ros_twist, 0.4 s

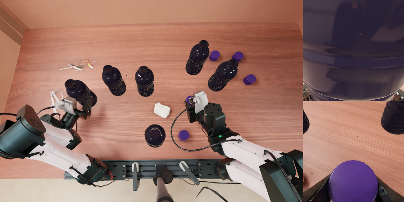R 286 -139 67, 79 30 -54, 36 -93 0, 46. L 317 346 74, 92 -37 -14, -37 -93 1, 75. Camera 58 28 787, 31 1 -95, -2 -100 -2

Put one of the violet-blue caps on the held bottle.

right_twist: {linear: {x: 0.009, y: 0.164, z: 0.149}, angular: {x: 0.04, y: -0.09, z: 0.39}}
right_gripper: {position: 0.041}
left_twist: {linear: {x: 0.000, y: 0.000, z: 0.000}, angular: {x: 0.00, y: 0.00, z: 0.00}}
left_gripper: {position: 0.069}
